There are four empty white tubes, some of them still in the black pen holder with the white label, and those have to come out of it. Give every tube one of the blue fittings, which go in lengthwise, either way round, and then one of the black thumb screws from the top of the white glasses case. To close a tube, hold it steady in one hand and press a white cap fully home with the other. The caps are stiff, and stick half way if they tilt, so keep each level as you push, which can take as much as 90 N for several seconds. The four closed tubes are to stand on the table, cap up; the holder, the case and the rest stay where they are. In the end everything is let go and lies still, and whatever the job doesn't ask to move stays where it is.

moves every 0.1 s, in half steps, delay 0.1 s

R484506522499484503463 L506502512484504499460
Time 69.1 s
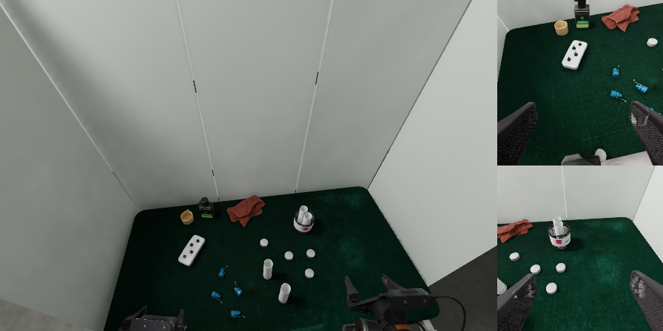C545 R579678306497540591600498504100 L435686287501563578600506494100

R471512544499470507463 L513504525467508497460
R451518558500458509476 L518504536458510497465
R442520563505456509494 L522502543455510496484
R435520558508460507500 L523504549459508499494
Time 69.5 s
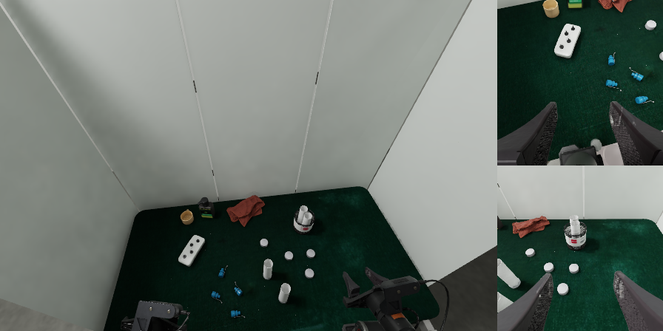C545 R573681312479541589598503521064 L437688290505577564599503488053

R431522553513462507500 L524508551462506499500
R446514539512472505500 L519506542472504498500
R438514532513472504500 L523510545472504498500
R431516528513472503500 L527514549470504499500
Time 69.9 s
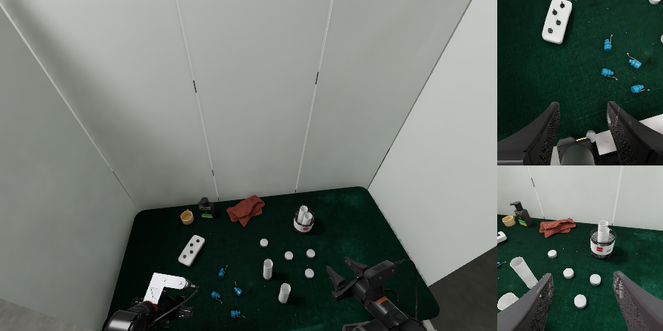C545 R563685319460536584591505541063 L440690297506589545599501485050

R436516524514474502500 L526514547473504500500
R429514514514470502500 L531520552471502501500
R421514509513468500500 L534526559470502502500
R426510504513470500500 L534526557473500500500
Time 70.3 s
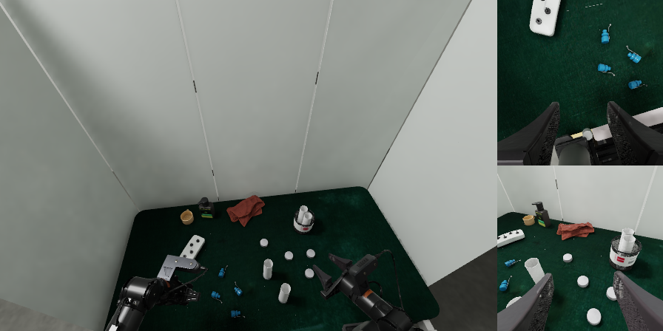C545 R550690322444532577582503558063 L445694305506597525598499482050

R432508499511470499500 L534532559476500501500
R436508492508468498500 L538538561474500502500
R440510488505468497500 L540540561476500501500
R444512483503466496500 L542546560477498503500
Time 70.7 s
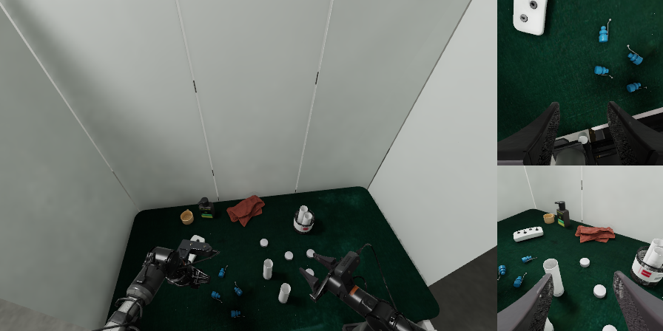C545 R541691322435529570574500568063 L449700313503599510598499482050

R449512479499462494500 L543550559479498504500
R452516475496462493500 L546556560481498503500
R461512477495470494500 L533540544487498502500
R463510476495472496500 L533544539489498501500
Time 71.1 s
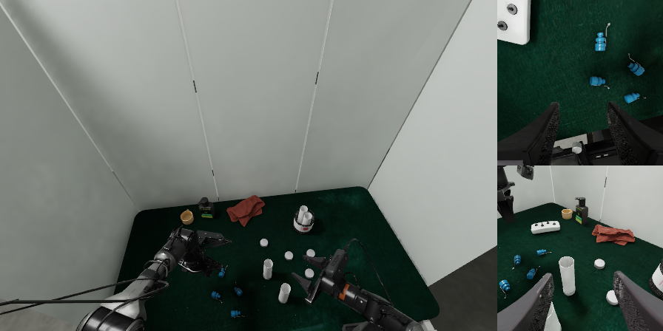C545 R533694319425533557559497580063 L455710322500600495598499482050

R469510480495472496500 L536550540487498502500
R467514479495470494500 L541562546486498503500
R472510481495474496500 L533548535489498501500
R476512479495476496500 L534552532490496503500
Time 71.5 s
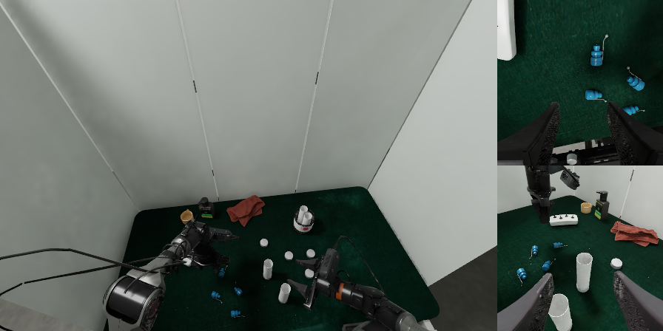C545 R530696316419536547549497587063 L459717328498599488598500482050

R480514479495476496500 L533556530490496503500
R482516478495474496500 L535560529490496503500
R483514480495476496500 L531554525490498503500
R484518481496470493500 L522534518
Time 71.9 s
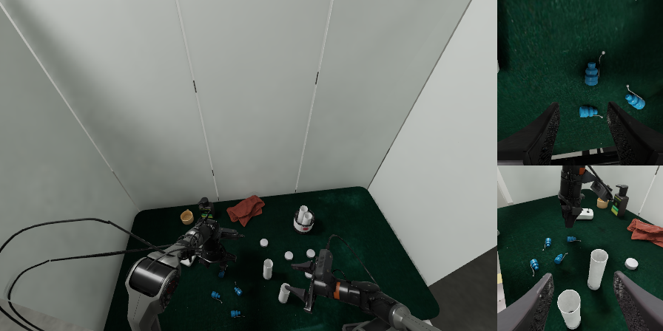C545 R527699313415540535538498592063 L463727332496598482599501483050

R485524483495468491500 L516516510
R486524482497468490500 L512504505
R489522488498472492500 L509500504
R495518494499478494500 L508500503
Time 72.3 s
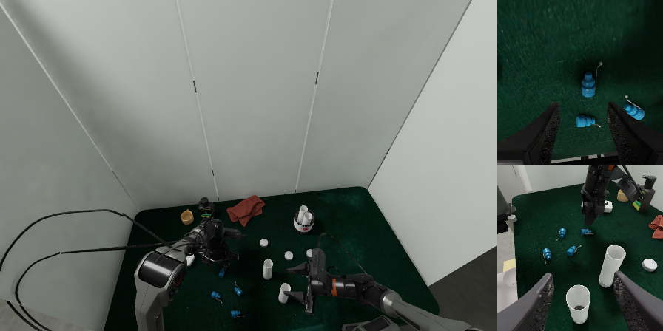C545 R525703310413545521524500597063 L464730334495598480599501483050

R496518497499480494500 L508502503
R497518499499482494500 L507502501
R497516499501482493500 L504500500
R497516499500482496500
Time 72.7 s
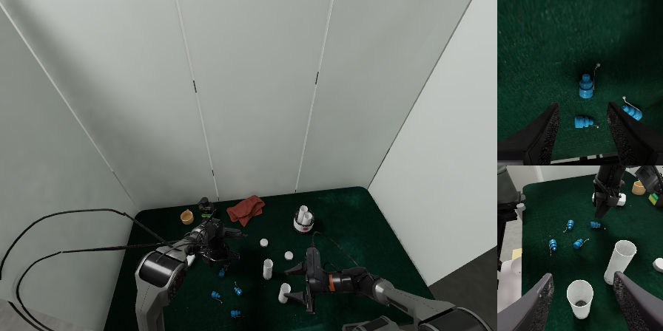C545 R525706310414549512514501599063 L465730334496598480599501484050

R497510499501488497500
R496506497500492500500
hold
hold
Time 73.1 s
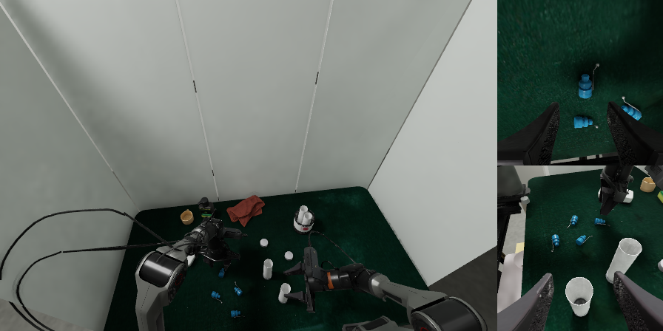C545 R525708310414551508509501600063 L465730334496598480599501484050

hold
hold
hold
hold
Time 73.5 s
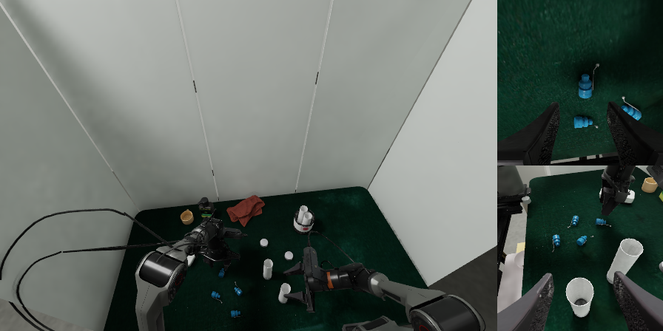C545 R524708310414551507508501600063 L465730334496598480599501484050

hold
hold
hold
R498518496502494499500
R495538494503490501500
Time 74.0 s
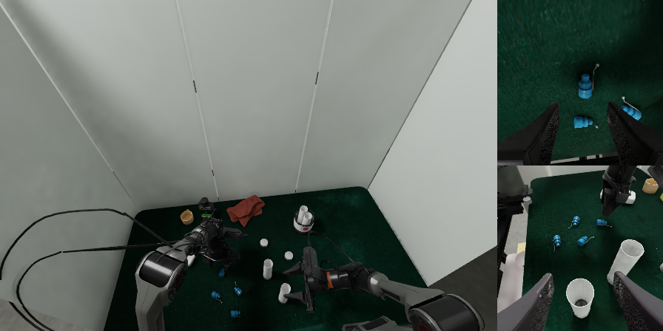C545 R524709310414551506507501600063 L465730334496598480599501484050

R493550495503488501500 L504526500
R493554495502490504500 L508550503
R495550496 L507564501
R500544496 L503568496
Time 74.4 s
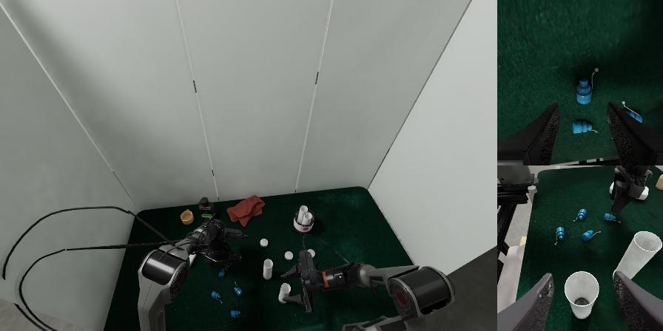C545 R523718309414550499499500600063 L467735335496598481599501483050

R501534497 L498556492
R501526497 L497546490
R501516497 L497530490
R501508497 L497518490
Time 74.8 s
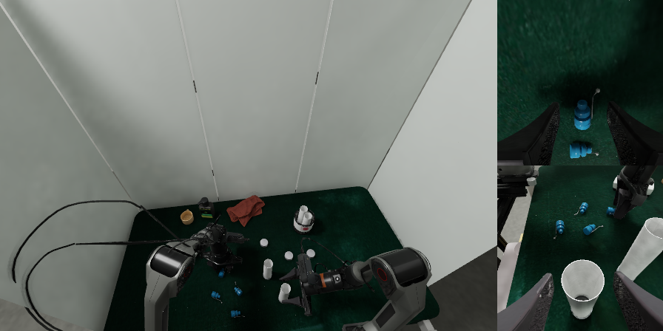C545 R523723309413550499499499600063 L467742335496598482599501484050

R502502495 L495510491
R502500495 L495508489
R502500495 L495508489
R502500495 L495506491
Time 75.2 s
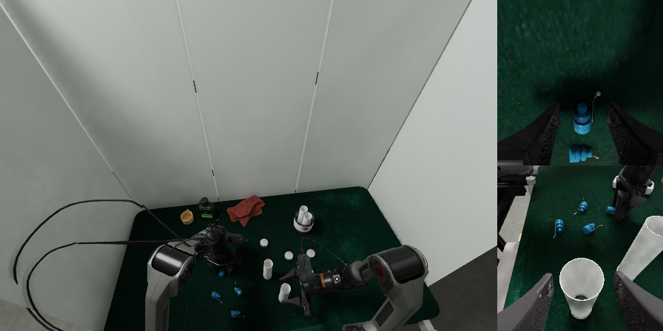C545 R523723309413550499499499600063 L467743335496598481599501484050

R503500496497502499460 L497504495498500501460
R501500497497502499460 L499502498500500500460
R500500500499502498460 L500500500500500500464
R500500500500502500470 L500500500500500500483
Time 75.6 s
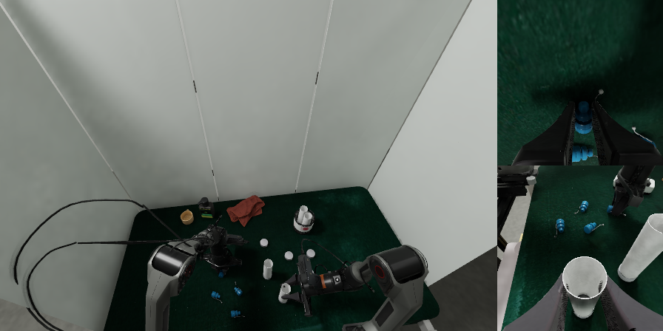C545 R523723309413550499499500600031 L466743334496598480599501484017

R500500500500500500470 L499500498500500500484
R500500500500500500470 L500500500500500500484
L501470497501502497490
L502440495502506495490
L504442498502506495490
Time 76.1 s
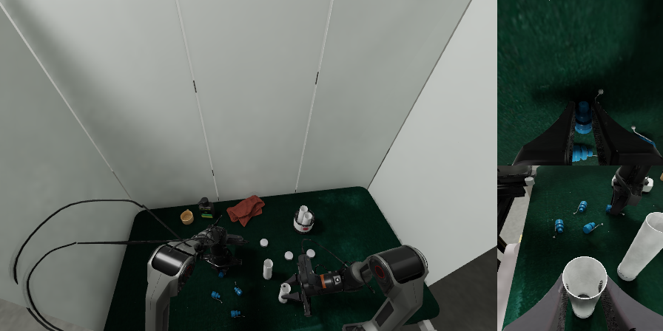C545 R523723309413550500500501600031 L467742334496598481599501484016

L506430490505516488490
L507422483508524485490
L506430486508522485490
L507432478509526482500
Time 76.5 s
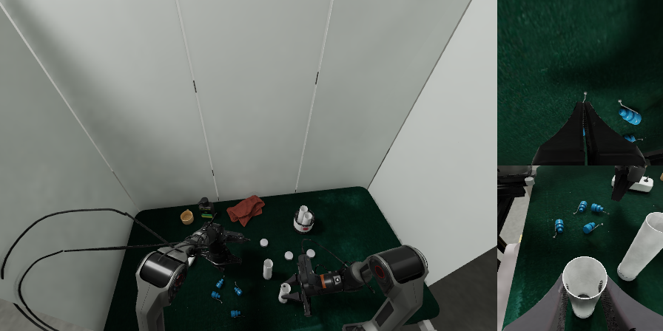C545 R523723309413550500500501600031 L468732333501599484597495475000

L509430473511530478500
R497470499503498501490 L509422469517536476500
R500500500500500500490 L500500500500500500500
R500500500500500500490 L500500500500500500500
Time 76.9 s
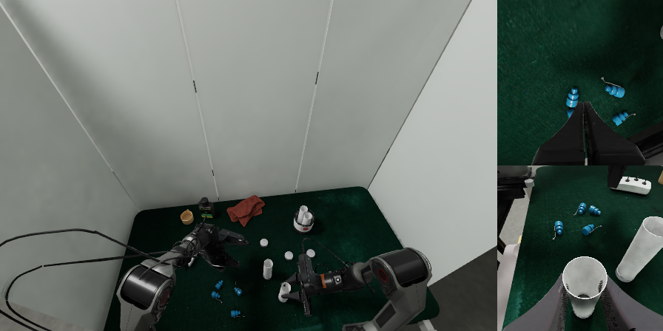C545 R523721309413549501501500600031 L470722329509599490591487460000

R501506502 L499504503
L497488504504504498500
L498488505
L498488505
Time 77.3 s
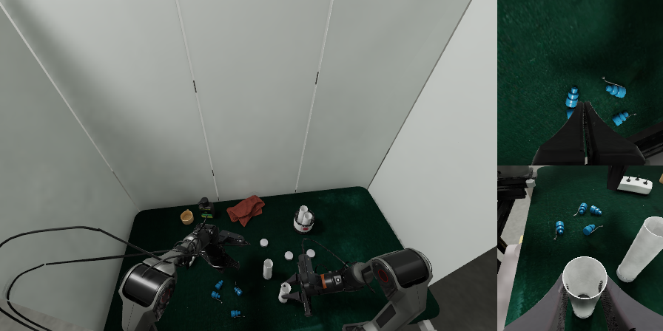C545 R523722309413550500500500600031 L470724328508599487592487462000

L495496498503510505540
L490504489502520513540
L490504489502518513539
L486508487500522513519
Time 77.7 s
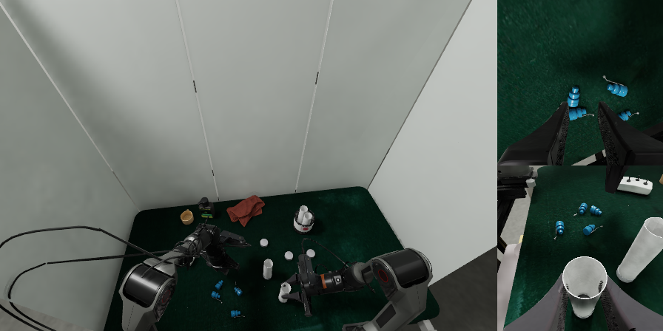C545 R523722309413550500500499600031 L469724328506599488590490458037

L486512487498522514506
L486512485498522514500
L488510486497516511500
L488512486495516512500
